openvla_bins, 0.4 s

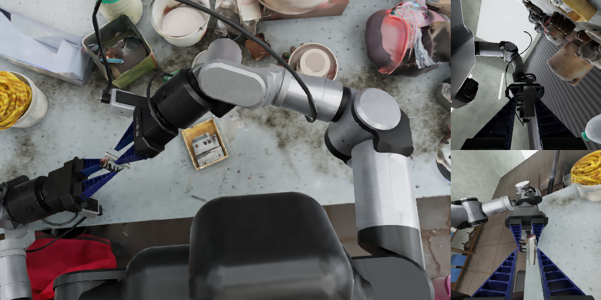R -214 8 819, -77 50 39, -17 -76 63, 34. L -236 38 850, 93 -34 -14, -18 -76 63, 30. Camera 1024, 0 -15 -99

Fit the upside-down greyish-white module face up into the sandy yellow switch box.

128 128 128 128 128 128 81 128 128 128 128 128 128 0
